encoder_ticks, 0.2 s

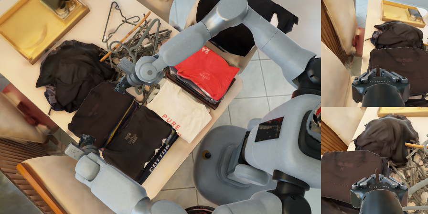R joints -154 -69 102 75 149 -16 47, 691 -38 168, 51 15 -85, -6 -97 -21, 9. L joints 138 61 -58 -62 -137 24 13, 737 208 180, 50 -35 -79, -32 -93 20, 11. Camera 371 269 1335, 8 -25 -97, -94 -34 1
297,1265,3207,2901,3746,1864,2584,9,3615,2737,1385,1339,491,2327,2201,11

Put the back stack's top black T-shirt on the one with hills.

336,1257,3230,2903,3775,1846,2613,0,3566,2736,1381,1312,478,2356,2186,0
